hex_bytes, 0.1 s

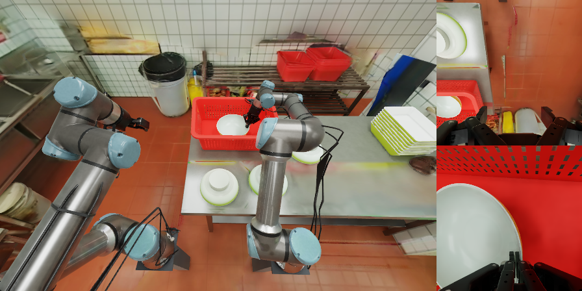R 199 840 852, -29 95 -14, 94 31 13, 4. L -344 501 494, 0 88 47, -100 -1 2, 88. Camera 932, 0 78 63, 100 1 0

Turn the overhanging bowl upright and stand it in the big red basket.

80280380B800800800FFE800800800800800800000
